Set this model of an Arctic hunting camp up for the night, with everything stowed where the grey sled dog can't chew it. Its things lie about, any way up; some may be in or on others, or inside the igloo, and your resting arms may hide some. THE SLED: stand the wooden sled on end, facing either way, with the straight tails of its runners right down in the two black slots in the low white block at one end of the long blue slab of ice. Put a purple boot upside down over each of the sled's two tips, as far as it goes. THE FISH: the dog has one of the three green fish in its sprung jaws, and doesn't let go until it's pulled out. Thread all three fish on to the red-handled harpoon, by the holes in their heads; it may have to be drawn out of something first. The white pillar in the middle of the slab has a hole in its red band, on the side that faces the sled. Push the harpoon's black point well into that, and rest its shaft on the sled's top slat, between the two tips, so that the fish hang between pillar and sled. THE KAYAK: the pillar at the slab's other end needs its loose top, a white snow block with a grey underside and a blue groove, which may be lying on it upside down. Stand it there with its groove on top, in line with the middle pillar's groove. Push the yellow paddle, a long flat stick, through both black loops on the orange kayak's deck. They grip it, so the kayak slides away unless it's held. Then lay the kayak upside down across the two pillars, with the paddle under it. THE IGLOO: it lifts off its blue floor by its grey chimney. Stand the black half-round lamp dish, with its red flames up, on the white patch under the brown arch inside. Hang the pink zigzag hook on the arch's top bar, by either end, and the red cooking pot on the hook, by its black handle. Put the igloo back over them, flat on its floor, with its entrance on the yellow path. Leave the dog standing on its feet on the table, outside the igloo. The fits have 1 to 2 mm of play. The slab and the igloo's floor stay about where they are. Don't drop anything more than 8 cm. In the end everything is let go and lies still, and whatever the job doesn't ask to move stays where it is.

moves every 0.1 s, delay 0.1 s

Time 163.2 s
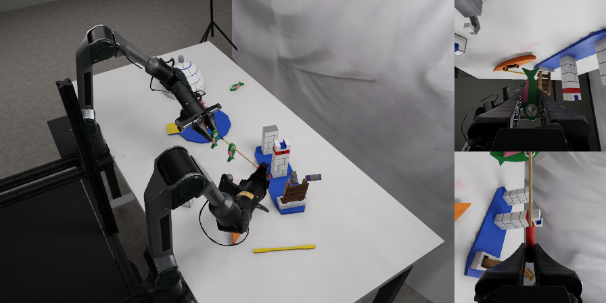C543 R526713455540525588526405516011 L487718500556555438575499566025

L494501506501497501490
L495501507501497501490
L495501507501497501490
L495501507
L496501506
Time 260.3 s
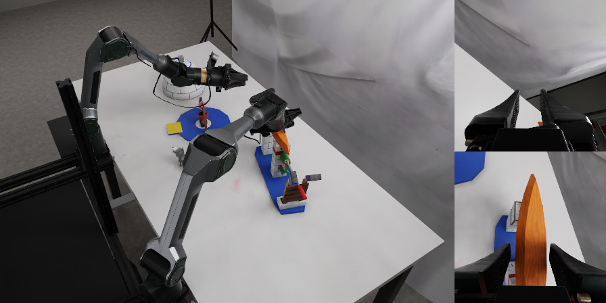C543 R537713504515583554593469521053 L511700564595521523529417452029

R499491493 L452490568520477518505
R498482488 L446492563518478520505
R497475485 L439495556515481524506
R496471485 L434496550513483526500
R499480488 L429502543508490532500
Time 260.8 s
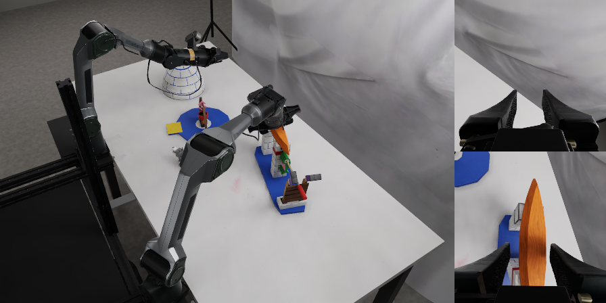C543 R535705501515583554592469522054 L487696593573537558567448448036

R501490492 L426508538503495537500
R503496495 L438512529500499533500
R504499496 L456509518502506525500
R504498497 L460510515503513524500
R503498498 L463511516502522524500
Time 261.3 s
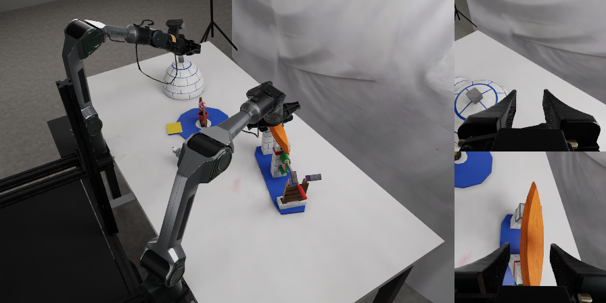C543 R535704499515583553593470522054 L466700604555560558581478447036

R502498499 L464512519501529525500
R501498500 L470516520500536522500
R501498500 L475522519499539518500
R500498501 L478522516499537512500
R500498501 L481519513500534508500
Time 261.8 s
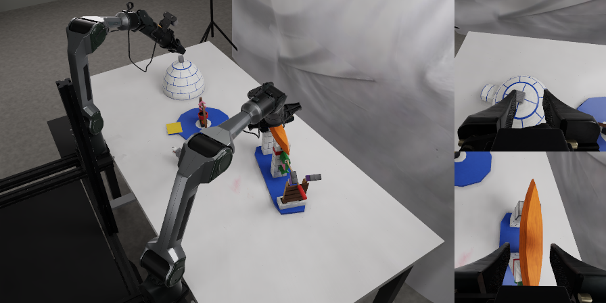C543 R536704499515584553593470522054 L452706616556575535553500415036

L490511504500522503500
L498504498499512501500
L503500495499505499500
L505499495499503499500
L504499495
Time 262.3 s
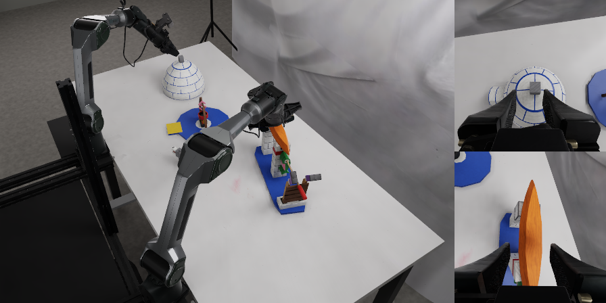C543 R536704499515583553593470522054 L448709619558577526538503408036

L504500495
L503500496
L503500496
L502500497
L502500498
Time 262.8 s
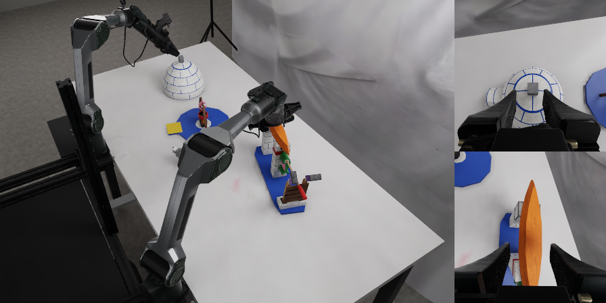C543 R536704499515583553593469522054 L449709618559577525537502407036

hold
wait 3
L504509501
L509518502
L511523503499501500500
L510525505
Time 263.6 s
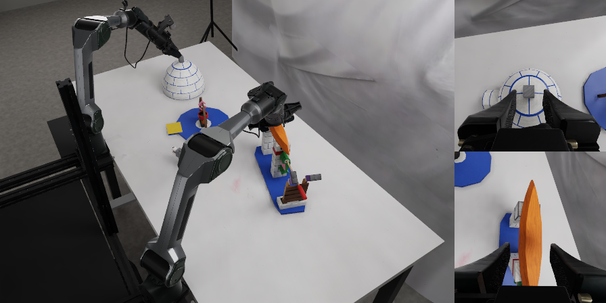C543 R536704499515583553593469522054 L451713617560577522535500406036

L506520506
L504514507
L502509505
L500505504
L499503504
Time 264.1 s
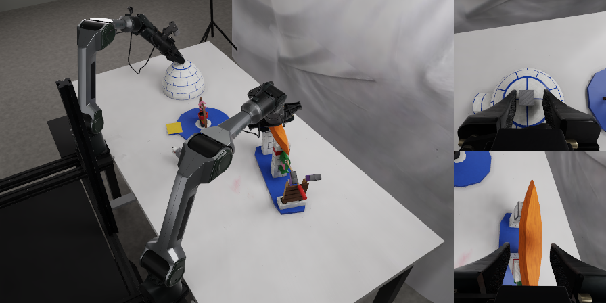C543 R536704499515583553593469522054 L454718618560577521534500406036

L499503504
L499503503
L499503504
L499502503
L499502501
hold
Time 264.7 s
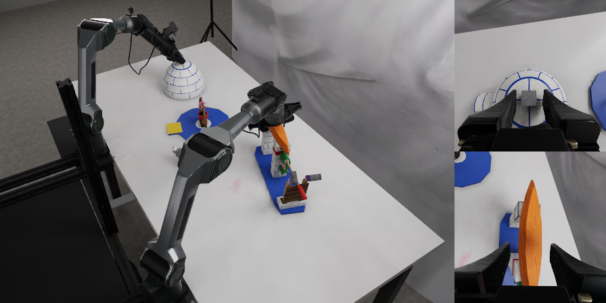C543 R536704499515583553593469522054 L453718619560577523535500406036

hold
hold
hold
L500499500500500500472
L500500500500500500472
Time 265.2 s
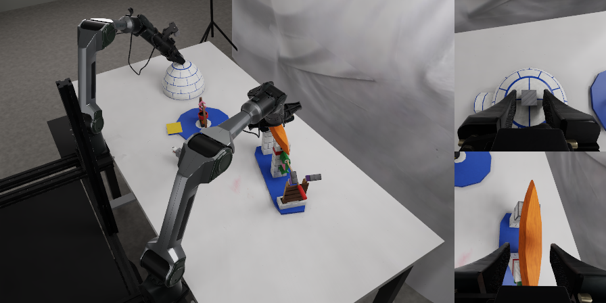C543 R536704499515583553593469522054 L453718619560577523535500406024

L500499500500500500485
L500500500500500500491
L500499500500500500491
L500500500500500500491
R499492486503502503500 L499493499500494500490
R498484473505505506500 L499486498500489500490
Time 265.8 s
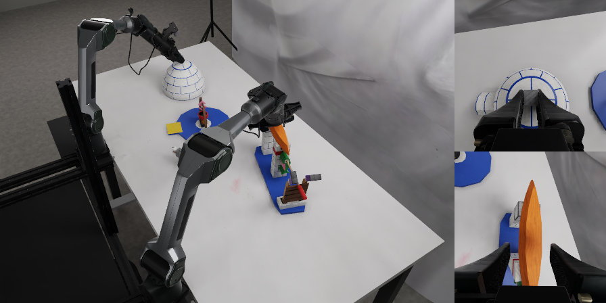C543 R535703498515583553593470521054 L453718619560577523536501407018

R494477453509508509500 L497486497500477499490
R491473441512511511500 L495486497500468499490
R485476433515514511500 L495488498502461498490
R481479431516516511500 L495489499503459498490
R475487431517518510500 L494490500503463498490
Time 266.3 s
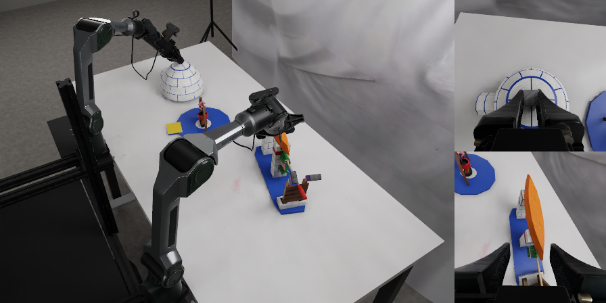C543 R530692473514576563598481501054 L452717615544579543571499429018

R482494456512512507500 L496488502504471498490
R480498456512513507500 L496489501503472498490
R488501472508509505500 L497489502503479498490
R481507461510513506500 L496489500503473498490
R474511452512517506500 L494490498503467499490
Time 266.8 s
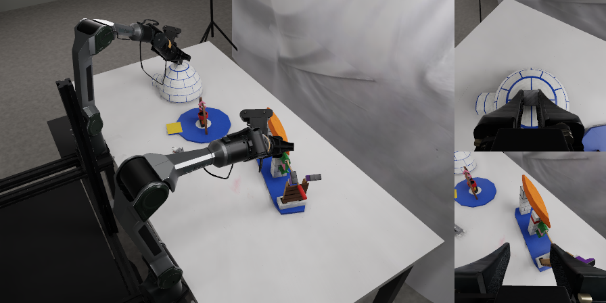C543 R522689455521567572598491480054 L451717614524579557592500460018

R471517450513519506500 L492491497503460499490
R474518457512518506500 L492491499504458499490
R485513475508512504500 L492494500503461499490
R494507489504506502500 L492497499503465500490
R500504497 L493500501503477500490
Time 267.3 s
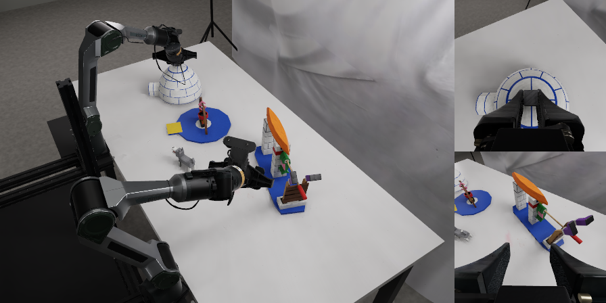C543 R512693440533558575592500460054 L449718611492578561599501512018

R501503499 L496503503503488500490
R500504500 L496502504502495501490
R500504500 L496501504501497501490
R500504500 L497501503501497501490
R500503500 L497501503
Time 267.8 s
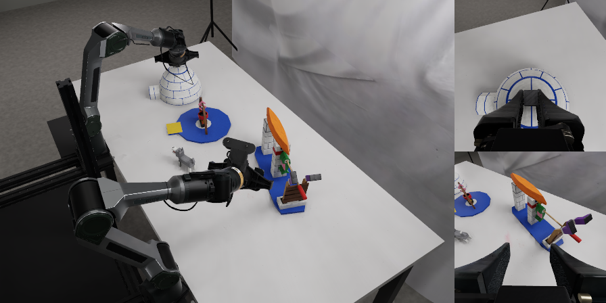C543 R512693439533558575591500459054 L449718611487577562598500520018

R500502500 L496500503
L496500503
L497500503
L498500502
hold
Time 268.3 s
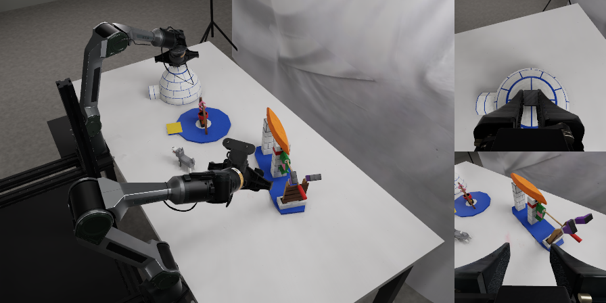C543 R512694439533558575591500459054 L449718612485577562598501522018

hold
hold
hold
L499500500500500500515
L500500500500500500515
L500500500500500500510
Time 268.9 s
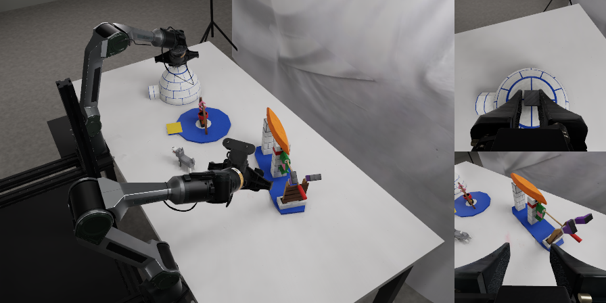C543 R512694439533558575591500459054 L448718612485577562597501523031

hold
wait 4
L501488493
L502476486
L497466483496505503500
L494460483493510506500
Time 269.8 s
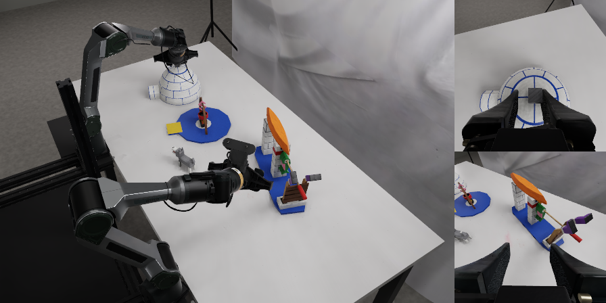C543 R512694439533558575591501459054 L447714609484577561597503523031

L489461485488520509505
L485464486484526511505
L486478487481531510500
L490490488480534508500
L496502488481536504500
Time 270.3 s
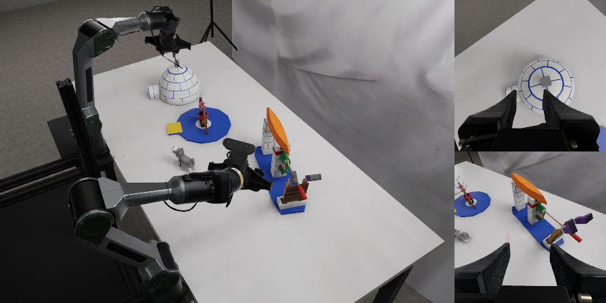C543 R512694439533558575591501459054 L442703604490588546598518487036

L500508489482537500500
L504510491485537496500
L507510492487538493500
L510509496491538488500
L512510499494538485500
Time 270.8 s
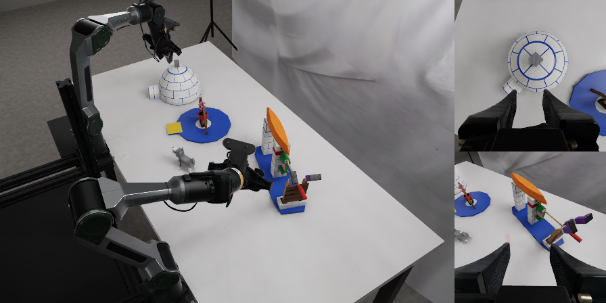C543 R512694439533558575591501459054 L442708600515597521575503434036

L513510504499537482500
L513509509503535480500
L510505516509532478500
L508502522514530476500
L504498525517524478500
